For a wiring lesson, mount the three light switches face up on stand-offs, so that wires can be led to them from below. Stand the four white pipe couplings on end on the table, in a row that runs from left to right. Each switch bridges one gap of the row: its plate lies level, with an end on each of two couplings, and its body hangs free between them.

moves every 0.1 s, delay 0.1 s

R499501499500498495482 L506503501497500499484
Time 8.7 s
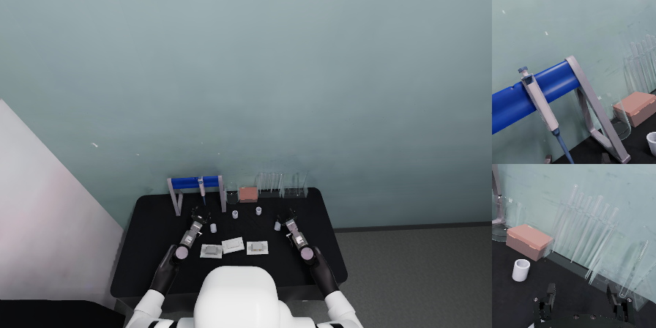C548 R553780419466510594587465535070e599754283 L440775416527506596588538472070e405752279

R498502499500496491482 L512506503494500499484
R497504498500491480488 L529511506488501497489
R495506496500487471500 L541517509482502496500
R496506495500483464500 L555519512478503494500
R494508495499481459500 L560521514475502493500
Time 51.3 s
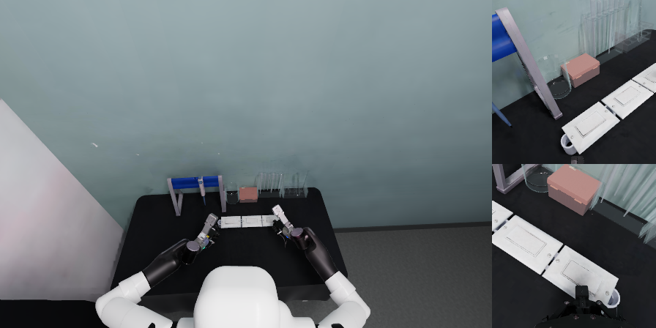C548 R540791412463566565583493555000e602745299 L459780394534556576586515451000e384725290

R502503520490505515500 L460488465504510500500
R500509509494503508500 L467491471503508500500
R501509505498501503500 L473494477502506500500
R499505501 L486498485501504500500
R500502500 L492501493
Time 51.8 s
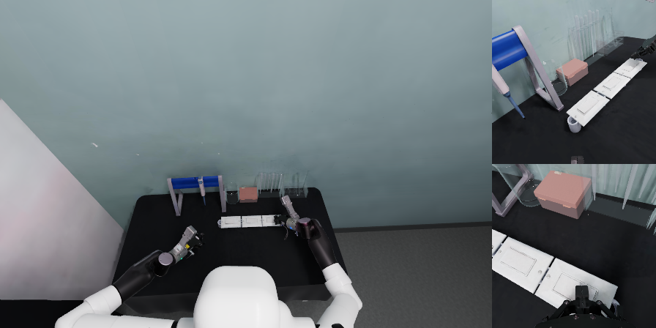C548 R541793418454567558586516549000e597745305 L443774380546549574577518439000e374706274

L499501496
L500500498
hold
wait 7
R500502500 L500500500500500500540
R500505500 L500500500500500500540
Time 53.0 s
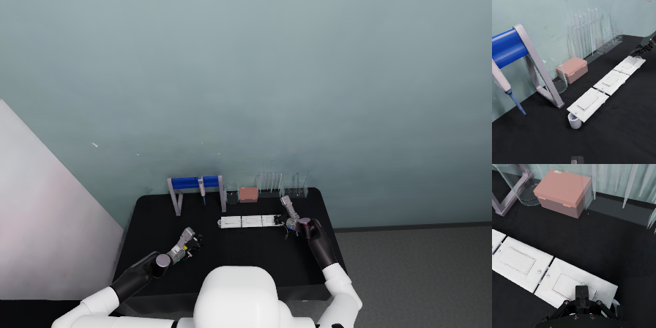C548 R541793418454567558585516549000e597745305 L443775379546550574577518439009e373704273

R500509500 L500500500500500500540
R500512500 L500500500500500500521
R500513499 L500500500500500500508
R501512498
R501509498
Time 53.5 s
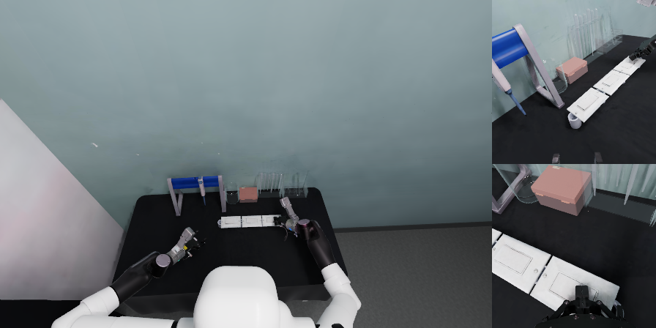C548 R541798419453566558585516549000e596746305 L443775379546550574577518439049e373704273

R501506498
R501504498
R501504497
R501502498
R501499498
R502492495
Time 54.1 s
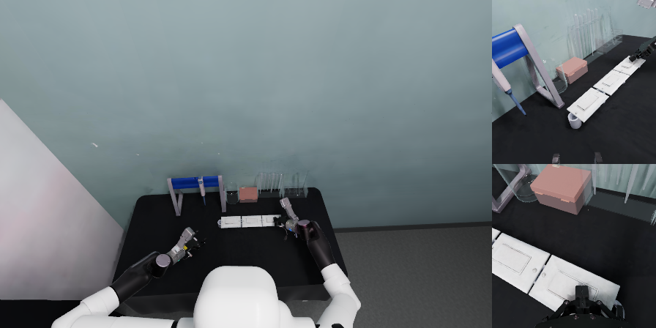C548 R540798418453567558585516550000e597746304 L443775379546550574577518439049e373704273

R503486493
R508484481501501499540
R512485469501500499540
R516490455500500500540
R519493448500500499522
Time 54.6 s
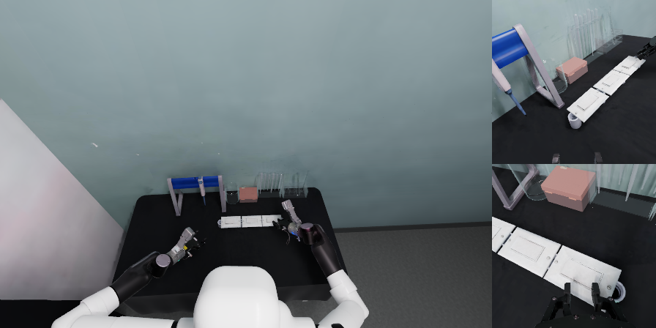C548 R543790407453566559585517549041e604745295 L443775379546550574577518439049e373704273

R517497449499500499509
R515498455
R511499470
R508500482
R504500492
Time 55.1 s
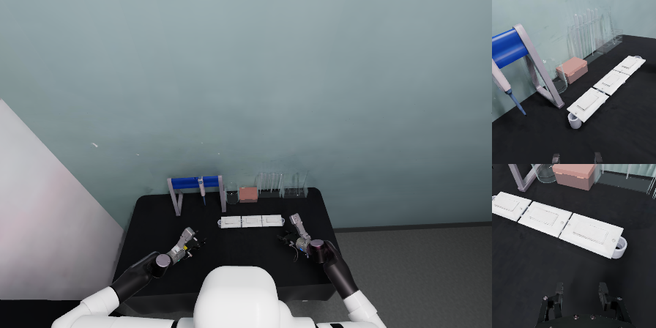C548 R549788389453566558585517549049e613742280 L443775379546550574577518439049e373704273

R502500497
hold
hold
hold
hold
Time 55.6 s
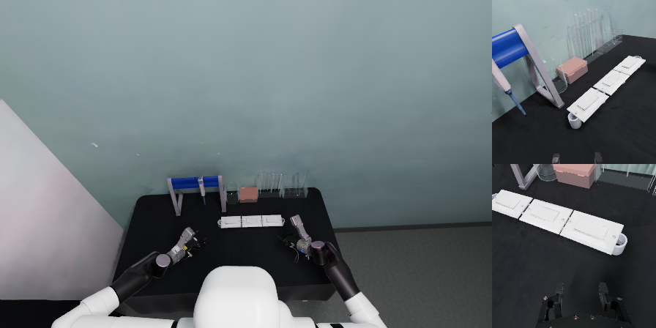C548 R549788388453566558585517549049e614741278 L443775379546550574577518439049e373704273

hold
hold
hold
hold
hold
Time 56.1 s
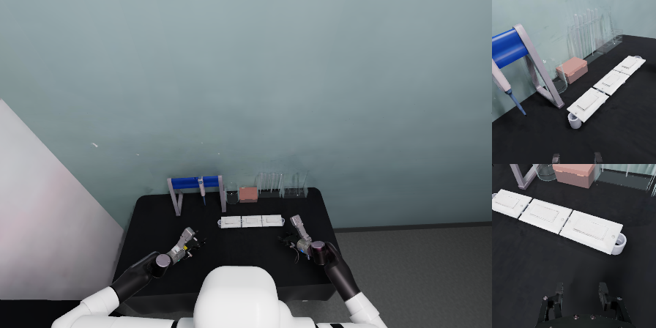C548 R550788388454567558585516549049e614741278 L443775379546550574577518439049e373704273

hold
hold
hold
hold
hold
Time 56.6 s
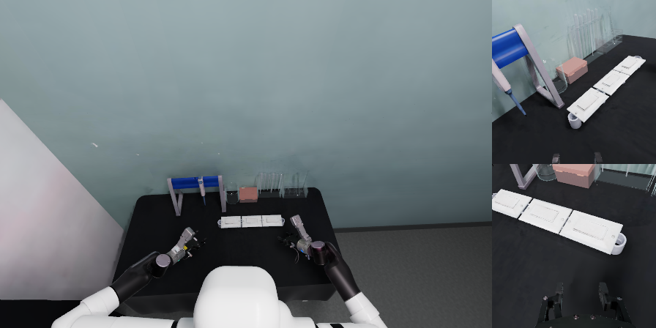C548 R550788388454567558585516549049e614741278 L443775379546550573577518439049e373704273

done
